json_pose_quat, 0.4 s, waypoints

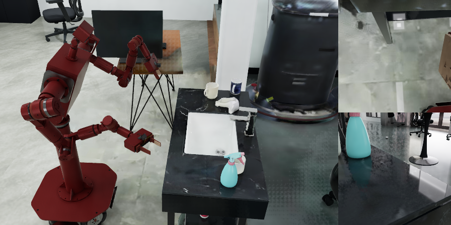R 632 -351 107, 83 -56 0, -56 -83 0, 74. L 593 377 143, 45 -4 -89, -9 -100 -1, 57. Base. Camera 786 -1610 1193, -5 82 -56, 100 6 0
{"right": {"position": [0.632, -0.351, 0.107], "rotation": [0.211, 0.676, -0.207, 0.675], "gripper": 0.074}, "left": {"position": [0.593, 0.377, 0.143], "rotation": [0.007, 0.972, -0.047, 0.230], "gripper": 0.057}, "base": [0.000, 0.000, 0.000]}

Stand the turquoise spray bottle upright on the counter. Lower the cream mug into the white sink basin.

{"left": {"rotation": [0.006, 0.972, -0.047, 0.229], "gripper": 0.056}, "base": [0.020, -0.001, 0.000]}
